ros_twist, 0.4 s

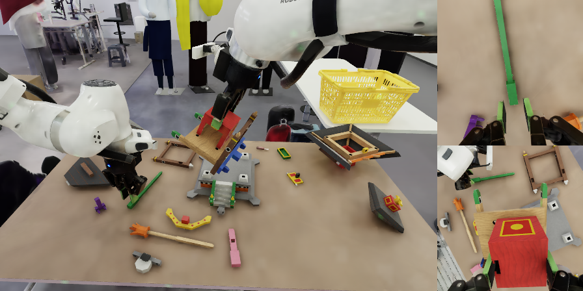R 441 16 281, 14 29 -95, 91 -42 0, 69. L 387 282 43, -1 0 -100, -36 -93 1, 30. Camera -101 18 577, 82 1 -57, 3 -100 2

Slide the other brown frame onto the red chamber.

right_twist: {linear: {x: 0.000, y: 0.000, z: 0.000}, angular: {x: 0.00, y: 0.00, z: 0.00}}
right_gripper: {position: 0.029}
left_twist: {linear: {x: 0.001, y: 0.000, z: 0.012}, angular: {x: 0.00, y: 0.00, z: 0.00}}
left_gripper: {position: 0.030}
